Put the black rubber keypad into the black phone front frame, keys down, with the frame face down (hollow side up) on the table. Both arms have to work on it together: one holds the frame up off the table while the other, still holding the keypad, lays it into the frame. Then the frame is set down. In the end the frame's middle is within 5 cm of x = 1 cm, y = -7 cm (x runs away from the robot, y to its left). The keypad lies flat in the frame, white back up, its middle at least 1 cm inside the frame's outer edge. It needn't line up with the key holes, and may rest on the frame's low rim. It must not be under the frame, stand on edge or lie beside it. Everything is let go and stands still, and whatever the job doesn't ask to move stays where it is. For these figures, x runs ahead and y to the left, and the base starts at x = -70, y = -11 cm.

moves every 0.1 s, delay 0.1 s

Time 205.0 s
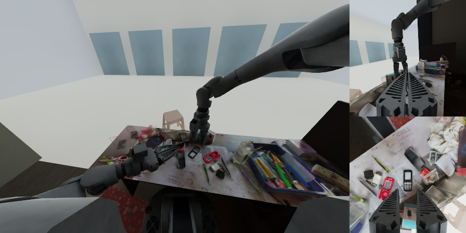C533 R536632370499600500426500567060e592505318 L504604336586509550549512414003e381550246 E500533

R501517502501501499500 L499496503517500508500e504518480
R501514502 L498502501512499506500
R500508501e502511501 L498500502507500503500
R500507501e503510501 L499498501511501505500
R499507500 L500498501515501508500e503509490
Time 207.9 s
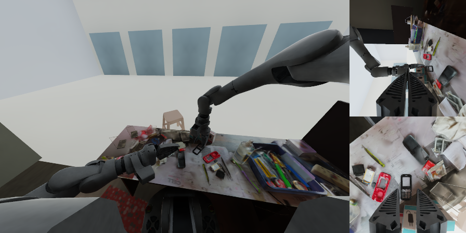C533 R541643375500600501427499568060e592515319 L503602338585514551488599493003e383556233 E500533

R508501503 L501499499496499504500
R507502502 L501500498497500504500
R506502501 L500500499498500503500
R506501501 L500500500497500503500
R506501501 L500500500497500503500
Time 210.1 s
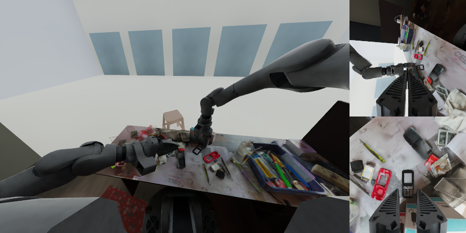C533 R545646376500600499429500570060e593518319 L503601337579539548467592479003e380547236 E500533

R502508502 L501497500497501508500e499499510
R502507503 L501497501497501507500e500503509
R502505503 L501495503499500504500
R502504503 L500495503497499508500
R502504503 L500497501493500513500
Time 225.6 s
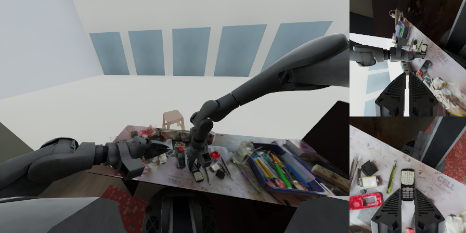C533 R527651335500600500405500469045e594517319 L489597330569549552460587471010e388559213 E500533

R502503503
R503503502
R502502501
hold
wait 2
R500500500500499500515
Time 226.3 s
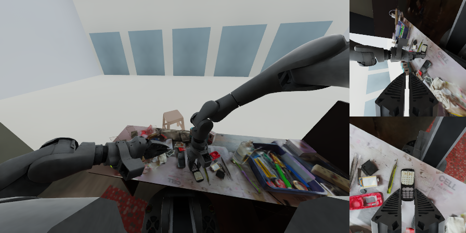C533 R527651336500600501405500469045e594517319 L489597330569549552460587471010e388559213 E500533

R500500500500500500515
R501500500500500500510
hold
hold
hold
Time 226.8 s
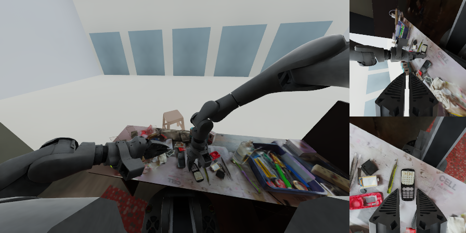C533 R527651336500600501405500469059e594516318 L489597330569549552460587471010e388559213 E500533

hold
R500490500
R500480500
R499464499
R498452500
R498447502
R498447502e510478489
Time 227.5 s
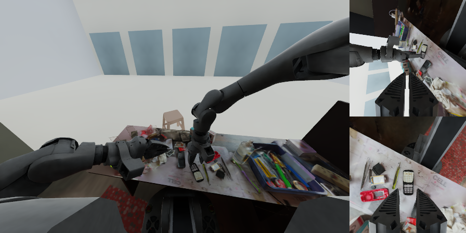C533 R528635335500600501405500469059e597508316 L489597330569549552460587471010e388559213 E500533

R498457502e509485491
R499469500
R498483499
R498492500
R498497498
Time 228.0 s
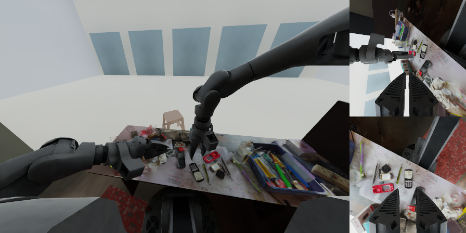C533 R528622336500600501405501468059e600502313 L489597330569549552460587471010e388559213 E500533

R498498498
R498498498
R497498499
R498498499
hold
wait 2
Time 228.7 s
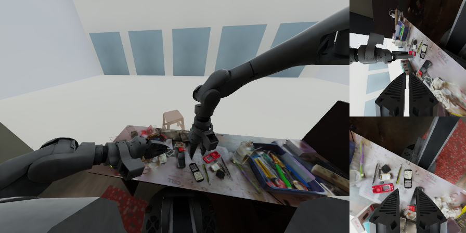C533 R528622336500600501405500469059e600502313 L489597330569549552460587471010e388559213 E500533

hold
hold
hold
hold
hold
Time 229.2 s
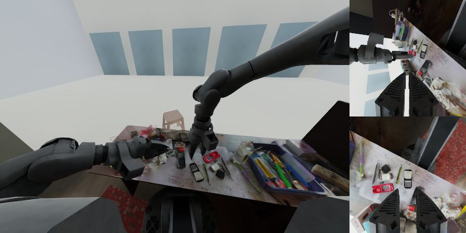C533 R528622336500600501405500469059e600502313 L489597330569549552460587471010e388559213 E500533

hold
hold
hold
hold
hold
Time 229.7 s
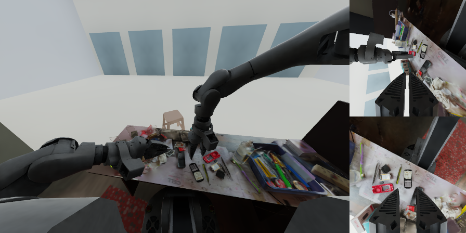C533 R528622336500600501405500469059e600502313 L489597330569549552460587471010e388559213 E500533

done
